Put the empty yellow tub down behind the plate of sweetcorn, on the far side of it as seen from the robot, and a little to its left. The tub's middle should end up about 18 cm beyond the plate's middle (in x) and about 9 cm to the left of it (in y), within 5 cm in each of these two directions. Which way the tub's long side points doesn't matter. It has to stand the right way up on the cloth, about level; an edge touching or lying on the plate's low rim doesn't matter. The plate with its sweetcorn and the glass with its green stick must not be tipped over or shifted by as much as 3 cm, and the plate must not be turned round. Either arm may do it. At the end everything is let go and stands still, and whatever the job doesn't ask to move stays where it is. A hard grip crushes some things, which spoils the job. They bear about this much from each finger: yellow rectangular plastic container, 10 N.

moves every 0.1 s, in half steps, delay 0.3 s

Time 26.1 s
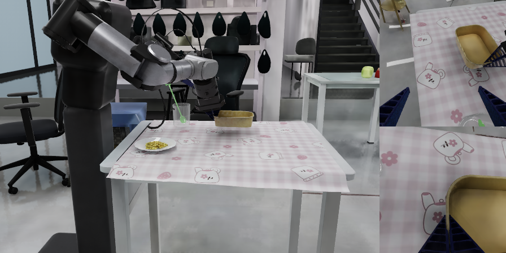C515 R527592612519579558598481493004e472528523 L515564650577557471467497406103e399538678

hold
hold
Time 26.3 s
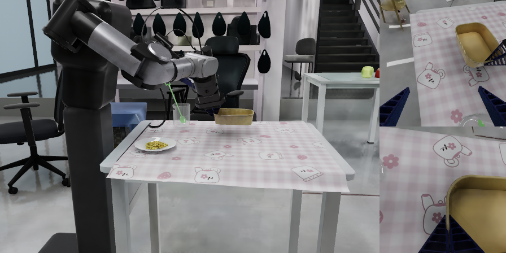C515 R527591613519579559598481493004e473527522 L515564650577557471467497406103e399538678

hold
R496500493500496500500e499500490
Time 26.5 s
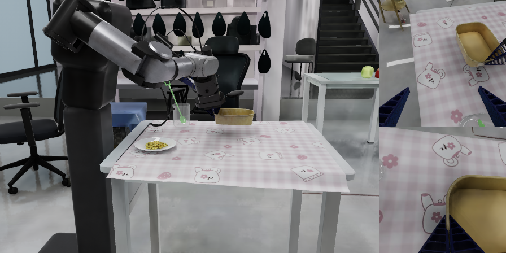C515 R528591612520579559598481493004e474526522 L515564650577557471467497406103e399538678

R486502465502490499500e494504460
R467508425500484497500e485506418
R441512398499476498500e473504389
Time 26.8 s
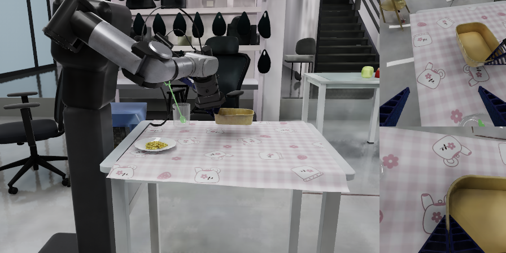C515 R527590612519579559598481494004e474526521 L515564650577557471467497406103e399538678

R413514390500468500500e458500378
R393512389500468500500e448492379
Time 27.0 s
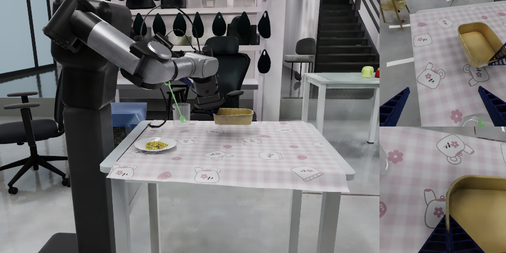C515 R526590607517578560598480498004e473526516 L515564650577557471467497406103e399538678

R387510400498470501500e446486391
R396504426498474504500e453484419
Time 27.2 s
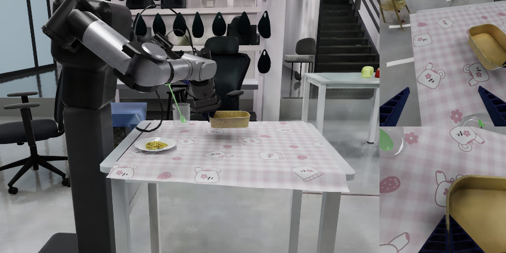C515 R517592593510578562597479511004e468526501 L515564650577557471467497406103e399538678

R431502454500484503500e468488451
R469500482501494502500e486494481
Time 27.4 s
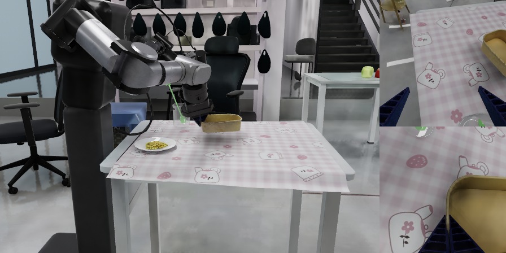C515 R508593585505578562596479519004e464525492 L515564650577557471467497406103e399538678

R490500498
hold
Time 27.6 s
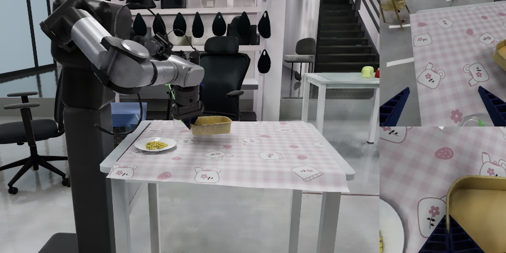C515 R499593578499579562594480527004e460524485 L515564650577557471467497406103e399538678

hold
hold
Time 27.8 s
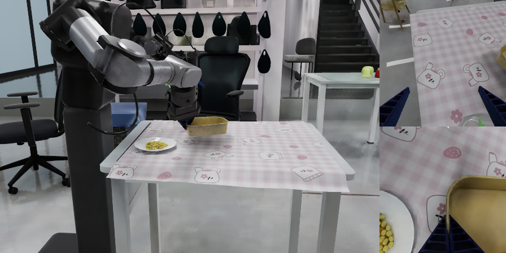C515 R497593577498578562594480528004e459523483 L515564650577557471467497406103e399538678

R499512498
R500524500
R500532500
R500530500
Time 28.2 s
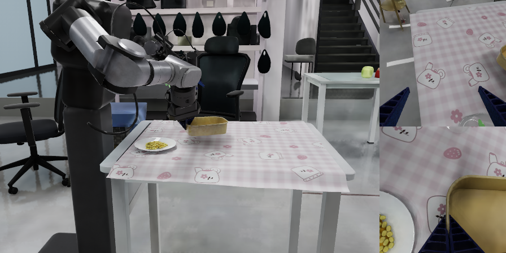C515 R497593577498578562594480528004e459524483 L515564650577557471467497406103e399538678

R500526497e507498505
R500524500e508494503
